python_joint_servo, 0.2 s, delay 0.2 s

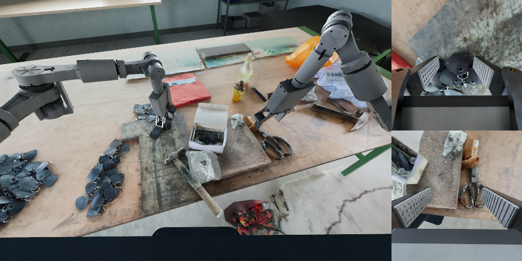R joints -45 64 78 -114 61 122 37, 482 -265 154, 16 7 -98, 38 -93 0, 81. L joints 5 83 -13 -60 -83 77 43, 598 128 34, 9 -3 -100, -94 33 -10, 64. Torso joints 51. Base. Head 0 50. Camera 61 0 621, 64 0 -77, -1 -100 0
right.servo_j([-0.786, 1.113, 1.365, -1.991, 1.073, 2.130, 0.648])
right.gripper.move(0.081)
left.servo_j([0.093, 1.446, -0.226, -1.055, -1.449, 1.339, 0.749])
left.gripper.move(0.064)
torso.move(0.051)
base.move(0.000, 0.000, 0.000)
head.move(0.000, 0.874)

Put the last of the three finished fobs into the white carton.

left.servo_j([0.100, 1.452, -0.222, -1.046, -1.445, 1.330, 0.752])
left.gripper.move(0.066)
head.move(0.000, 0.872)
